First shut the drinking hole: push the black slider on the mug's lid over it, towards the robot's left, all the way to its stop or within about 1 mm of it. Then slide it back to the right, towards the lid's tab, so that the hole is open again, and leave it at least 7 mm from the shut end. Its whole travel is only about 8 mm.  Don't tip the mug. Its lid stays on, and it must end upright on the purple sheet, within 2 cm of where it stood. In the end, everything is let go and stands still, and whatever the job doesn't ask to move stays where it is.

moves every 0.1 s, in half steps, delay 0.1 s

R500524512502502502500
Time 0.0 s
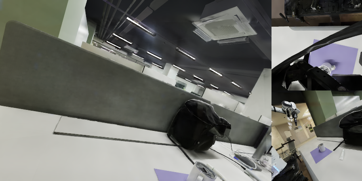C506 R602464310538591482413529461087e645394226

R500548524505506503500
R502586544507512505500
R504614558509516506500
R508632568510518508500
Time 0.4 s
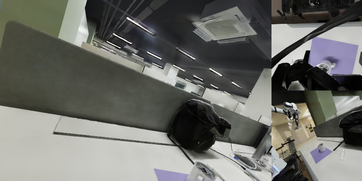C506 R601473315535592484411528464087e644394229

R510638569510520508500
R510638569510520508478
R508636570512520508478
R508634570512520508480
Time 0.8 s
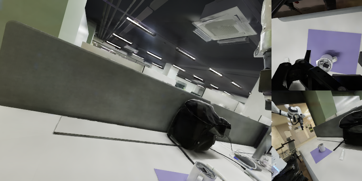C506 R602493325529595486407524474075e641394237

R508632570513520506490
R508632570513518506500
R509632572513518506500
R509632572513518506500
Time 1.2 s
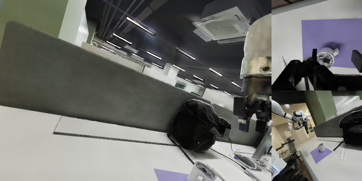C506 R602513335523597489404521483065e638396248

R511632573511518506500
R509634574511520506500
R509634576511520506500
R508634578513518506500
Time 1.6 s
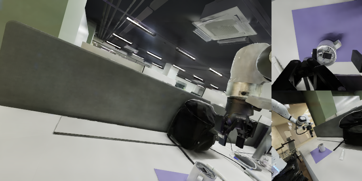C506 R603533345518598492402517493065e635401261

R506634580513518506500
R504624579511516506500
R503614573509516505500
R503590562509514503500
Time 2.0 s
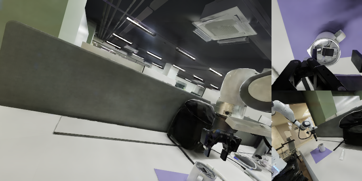C506 R603552354513599496401514502065e632409275

R504570554507510503500
R503542538506506501500
R503520526
R503504518
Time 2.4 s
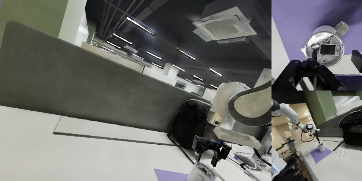C506 R603561359512599498401512506065e630414282

R504498511
R504496509
R505498507
R505500503
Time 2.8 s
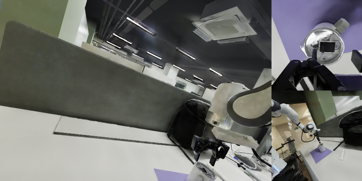C506 R603561360512599499401512507065e630415283

R504500501
hold
hold
hold
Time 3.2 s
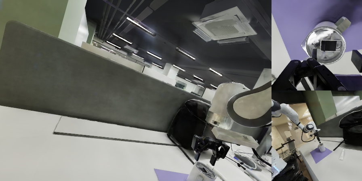C506 R604561361512599499401513507065e630416283

hold
R495516497500502500500
R493530495500504500500
R493544495
R493552495
R493540497
R494524501
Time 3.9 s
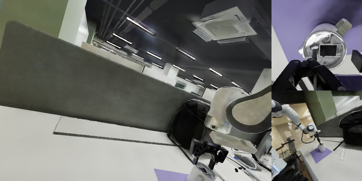C506 R603567360512599499401512509065e629418285

R495510505
R497500505
R497498505
hold
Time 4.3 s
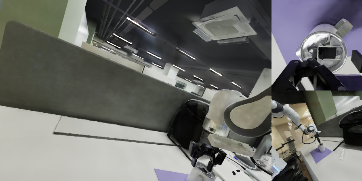C506 R603568360512599499401512509065e629419287

hold
R501502496
R503502495
R504502497
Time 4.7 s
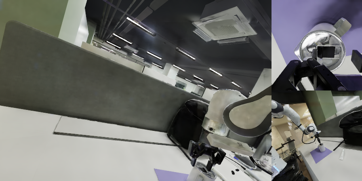C506 R603568360513599499401513509065e628419287

R502500498
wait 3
R500500498498500500482
R498502498498500500482
R496502499498500500467
R492502499498500500477
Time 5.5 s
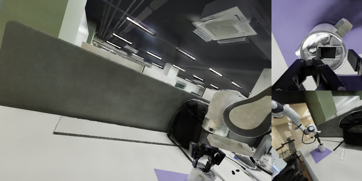C506 R603568360513599499401513509044e628419287

R492502499498500500485
R494502499498500500493
R494502499498500500513
R494502499498500500513
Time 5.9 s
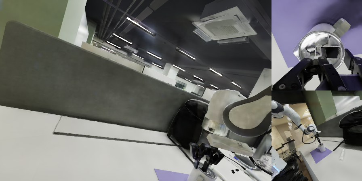C506 R602568360513599499401513509036e628419287

R496502499498500500513
R496502499500500502505
hold
hold
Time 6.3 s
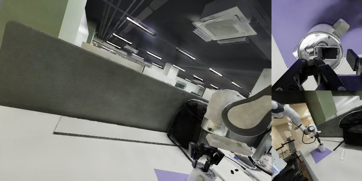C506 R602569360513599499401513508049e628420287

hold
hold
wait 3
R502480500502502510518
R504458497501502516518
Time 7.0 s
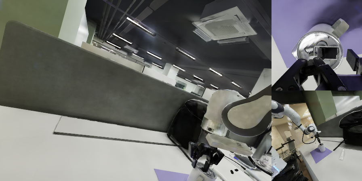C506 R601568361512599499401512509052e629419287

R535460494502500520527
R569466488502496522518
R582486483501496516510
R580504482499496508500
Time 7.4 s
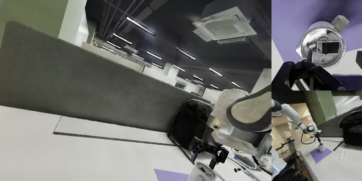C506 R607565362502600500401502511079e634417286

R549516481
R520520484
R502514487
R499510492
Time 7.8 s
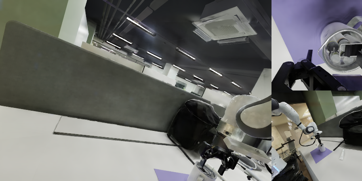C506 R614568360501600499401501511080e638416287

R499504496
R499502496
hold
hold
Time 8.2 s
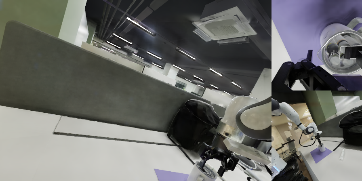C506 R613568360500600499401501510080e638417287

hold
hold
hold
hold
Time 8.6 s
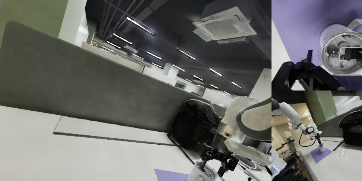C506 R613569359500600499400500509080e638417287

hold
R500498500502500500478
R500500502502498500478
R502500500500498500467
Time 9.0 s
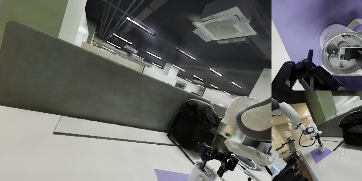C506 R613569360500600500400500509068e638417287

R504500499500498500477
R506498499500500500486
R508500497498500500493
R508500497498500500493
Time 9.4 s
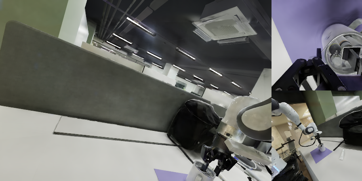C506 R613568360500600500400500508051e638417287

R508500497498500500493
R508498497500500500514
R508496497500500500507
R508490497500500500514
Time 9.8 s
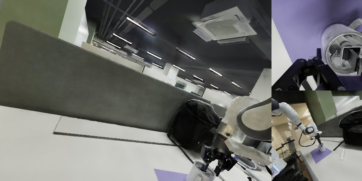C506 R613568360500600500400500508060e638416287

R506482499500500500505
R504458501500500500518
R502438500500500500512
R502422498498500500521
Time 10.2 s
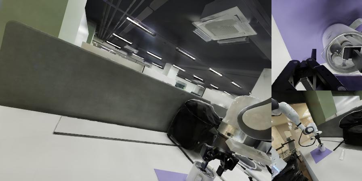C506 R614566360500600501400500508077e639415285

R503412493498500500511
R503424491498500498510
R504440489
R504462487
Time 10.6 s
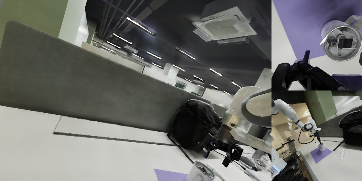C506 R614556361500600501400500508088e640411280

R502480489
R503490491
R503494491
R503494493
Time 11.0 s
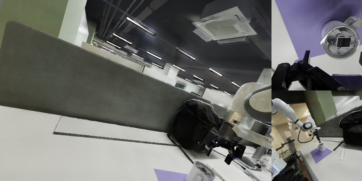C506 R614554360500600501400500507088e640409278

R501492496
R502492498
R502492498
R500494500
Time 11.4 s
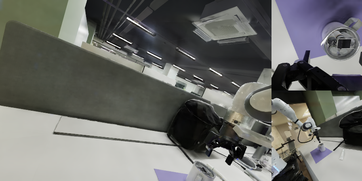C506 R614553359500600500400500508088e640409278

hold
hold
hold
hold
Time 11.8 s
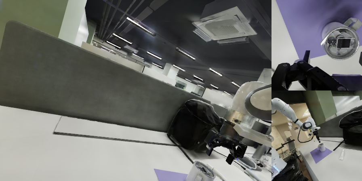C506 R614553359500600500400500508088e640408277

hold
hold
hold
hold
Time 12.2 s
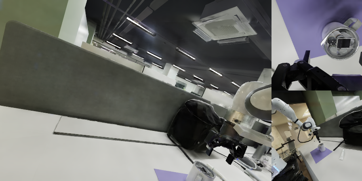C506 R614553359500600500400500508088e640408277

hold
hold
hold
hold
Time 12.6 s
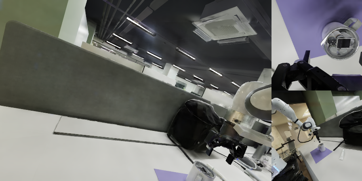C506 R614553359500600500400500508088e640408277

hold
hold
hold
hold
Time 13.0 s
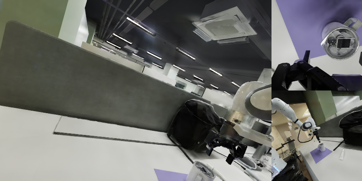C506 R614553359500600500400500508088e640408277

done
